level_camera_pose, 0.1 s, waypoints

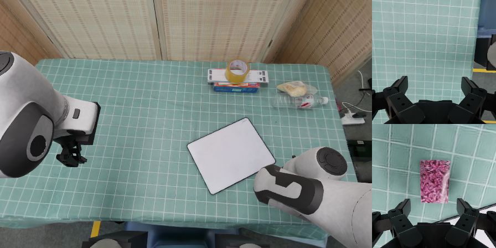R 335 813 117, 1 100 0, -99 1 -11, 74. L -273 563 181, -1 100 -2, -3 -2 -100, 85. Camera 863, 0 92 39, 100 0 0
R584703279501600500401501489074 L432641295499600498497498400085

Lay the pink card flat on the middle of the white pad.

R584707279500600500400500493074
